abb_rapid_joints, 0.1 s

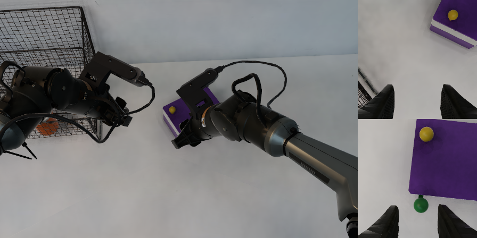R joints 34 101 -69 -3 34 2, 359 -57 125, 37 25 -89, 56 -83 0, 32. L joints -23 97 -79 -14 49 20, 379 103 191, 35 -29 -89, -60 -80 2, 36. Camera 10 -6 783, 49 -3 -87, -6 -100 0
T_ROB_R: MoveAbsJ [34.1,100.8,-69.0,-2.8,34.3,1.6], vmax, fine, tool0;
T_ROB_R: g_MoveTo 31.6;
T_ROB_L: MoveAbsJ [-22.6,96.9,-78.8,-13.6,49.0,20.4], vmax, fine, tool0;
T_ROB_L: g_MoveTo 35.9;

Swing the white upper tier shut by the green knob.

T_ROB_R: MoveAbsJ [30.7,92.5,-63.0,-2.2,36.0,0.8], vmax, fine, tool0;
T_ROB_R: g_MoveTo 32.0;
T_ROB_L: g_MoveTo 34.9;
